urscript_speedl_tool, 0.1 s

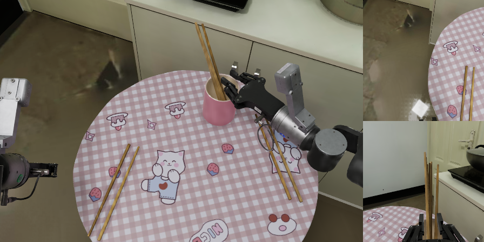R 111 661 522, -68 7 73, 73 1 68, 22. L -277 692 314, 2 91 42, 100 0 -4, 14. Camera 823, 0 85 53, 100 0 0

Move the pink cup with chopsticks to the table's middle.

speedl(in_tool([0.011, -0.017, -0.034, -0.05, -0.67, -0.01]), a=5) # right
rq_move(173) # right
speedl(in_tool([0.000, 0.000, 0.000, 0.00, 0.00, 0.00]), a=5) # left
rq_move(202) # left
